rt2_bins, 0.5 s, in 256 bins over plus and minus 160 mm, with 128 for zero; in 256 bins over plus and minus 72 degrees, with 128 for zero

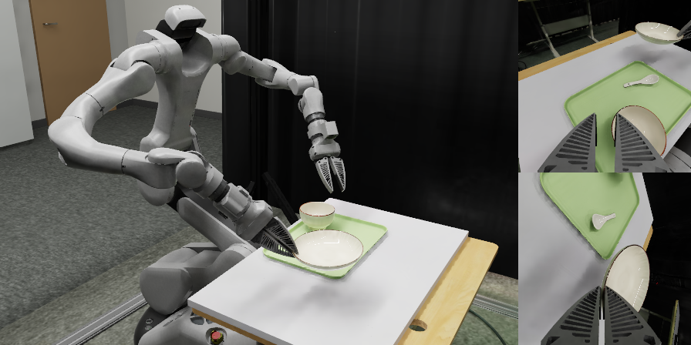R 398 -231 122, 55 47 -69, 52 45 73, 5. L 303 200 132, 56 -42 -71, -61 -79 -1, 32. Base. Camera 982 -1216 750, -54 77 -34, 82 57 0

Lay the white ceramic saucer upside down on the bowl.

0 122 210 153 128 129 129 255 167 114 155 176 94 84 169 128 128 128
